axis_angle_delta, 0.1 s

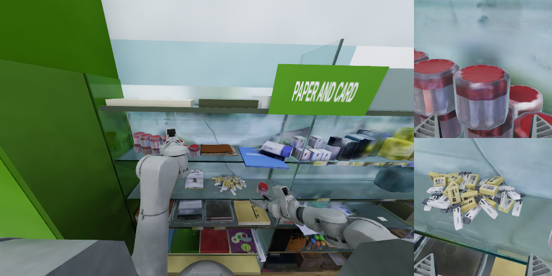R 268 -288 113, 78 27 -56, 33 -94 1, 87. L 360 217 403, 90 34 -27, 35 -94 0, 86. Base. Camera -231 25 675, 93 -1 -35, -1 -100 2

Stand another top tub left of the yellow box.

right position: -0.2 0.3 0.1; rotation: 0.32 0.61 0.73 0.5; gripper: 8.8
left position: 0.2 -0.1 0.3; rotation: 0.17 0.13 0.98 1.2; gripper: 8.8
base: 0.0 0.0 0.0
